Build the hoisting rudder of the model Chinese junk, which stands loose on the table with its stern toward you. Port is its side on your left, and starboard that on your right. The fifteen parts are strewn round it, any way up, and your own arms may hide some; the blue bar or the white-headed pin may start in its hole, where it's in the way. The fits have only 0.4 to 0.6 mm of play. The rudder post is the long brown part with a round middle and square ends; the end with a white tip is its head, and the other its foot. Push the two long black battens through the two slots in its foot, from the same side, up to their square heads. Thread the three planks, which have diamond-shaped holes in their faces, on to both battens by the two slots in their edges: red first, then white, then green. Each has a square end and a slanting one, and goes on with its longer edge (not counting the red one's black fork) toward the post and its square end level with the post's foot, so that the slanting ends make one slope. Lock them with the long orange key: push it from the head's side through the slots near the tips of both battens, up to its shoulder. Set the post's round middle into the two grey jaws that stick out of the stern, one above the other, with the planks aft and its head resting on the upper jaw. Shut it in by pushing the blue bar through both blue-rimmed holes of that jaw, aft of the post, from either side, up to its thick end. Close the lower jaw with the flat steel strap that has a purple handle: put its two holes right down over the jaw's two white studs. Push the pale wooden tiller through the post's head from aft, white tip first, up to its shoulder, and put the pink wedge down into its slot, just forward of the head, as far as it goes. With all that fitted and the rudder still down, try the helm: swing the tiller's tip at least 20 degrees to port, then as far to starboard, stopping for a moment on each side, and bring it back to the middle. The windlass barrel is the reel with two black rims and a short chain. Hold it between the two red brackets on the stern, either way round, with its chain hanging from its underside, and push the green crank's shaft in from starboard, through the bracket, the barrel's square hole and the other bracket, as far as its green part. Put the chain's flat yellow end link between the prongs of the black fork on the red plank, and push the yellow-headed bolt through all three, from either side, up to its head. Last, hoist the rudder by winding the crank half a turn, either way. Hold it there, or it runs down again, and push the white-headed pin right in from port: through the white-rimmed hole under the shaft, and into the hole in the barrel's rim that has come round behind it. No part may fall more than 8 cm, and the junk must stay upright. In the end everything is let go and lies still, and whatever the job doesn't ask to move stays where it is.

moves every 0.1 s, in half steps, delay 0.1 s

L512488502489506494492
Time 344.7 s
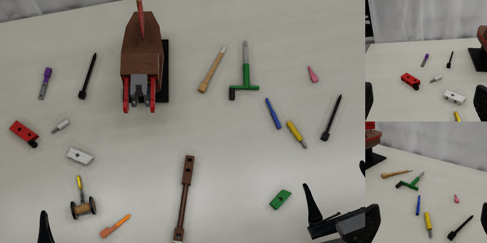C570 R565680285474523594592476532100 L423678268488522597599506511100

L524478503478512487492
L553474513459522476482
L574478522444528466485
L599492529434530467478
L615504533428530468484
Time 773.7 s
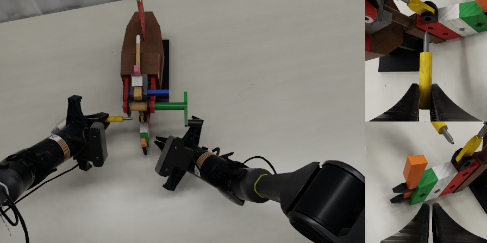C570 R484717314433552553539465585003 L456708325548560564501572431011

R491508507
R491508507
R491508505
R491508505
R493510505
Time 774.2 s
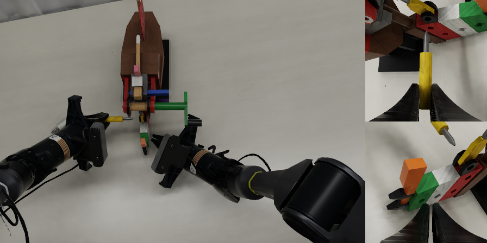C570 R482719315433552553539464585003 L456708325548560564501572431011

R493510505
R498508502
R500506500
R502504500
R502504500
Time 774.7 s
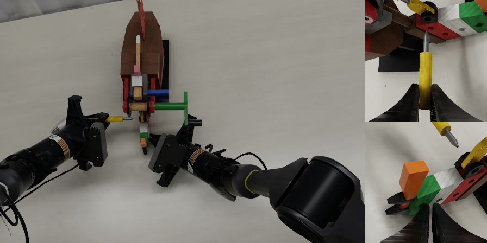C570 R481720316433552553539464585003 L456708325548560564501572431011

R502504498
R502504498
R502504498
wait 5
L506498501500502500490
L512498500
L512498500
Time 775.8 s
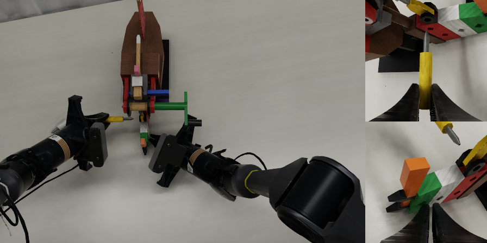C570 R481720315433553552539465585003 L457708325549560563501572431011

L510498501
L508498503
L503498504
L499498506
L495498505
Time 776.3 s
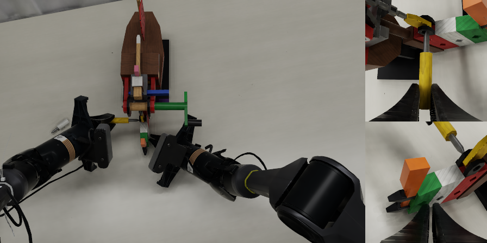C570 R481720315433553552539465585003 L459708324550560563500572431011

L495498505
L495498505
L495498505
L495498505
L495498505
L497496504
L499496504
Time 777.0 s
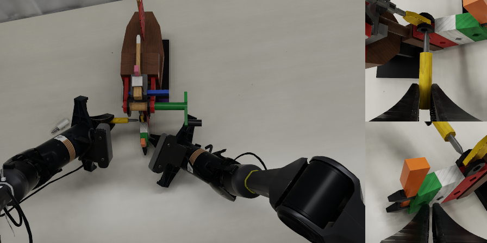C570 R481720315433553552539465585003 L459708324549561563500572430011

L499496504
L500496502
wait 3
L502498500
L504498501
L506498501
L506498503
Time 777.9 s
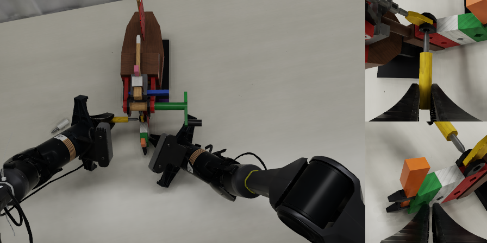C570 R481720315433553552539465585003 L459708325549561563501572430011

L506498503
L506498501
L506500501
L506500501
L506500501
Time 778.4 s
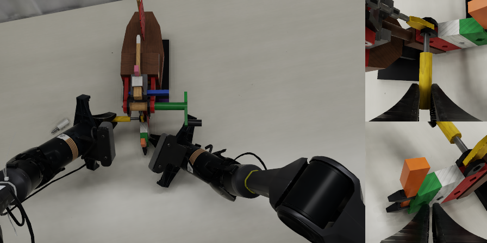C570 R481720315433553552539465585003 L460708325549560563501572430011

L508500501
L506500501
hold
hold
hold
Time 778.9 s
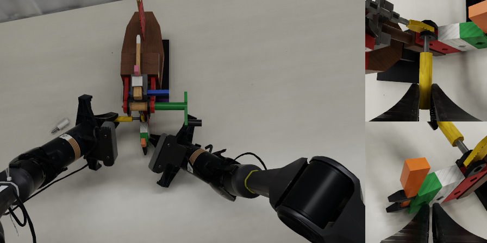C570 R481720315433553552539465585003 L461708325548561563501572430011

L504498501
L506498501502502502490
L512498502
L514498500
L514498500
L514498502
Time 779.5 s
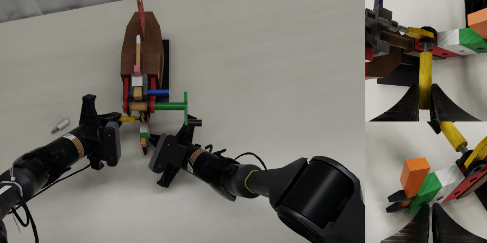C570 R481720315433553552539465585003 L463708325548561563500572431011

L514500502
L512500502
L510500501
L506500501
hold
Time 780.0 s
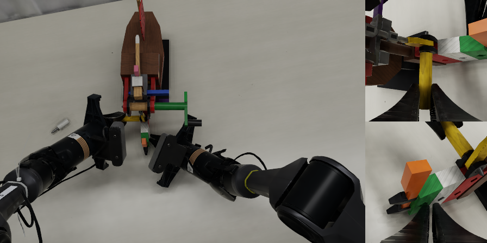C570 R481720315433553552539465585003 L465707325548561563500572431011

hold
hold
L502500500500500500514
L502500500500500500507
hold
hold
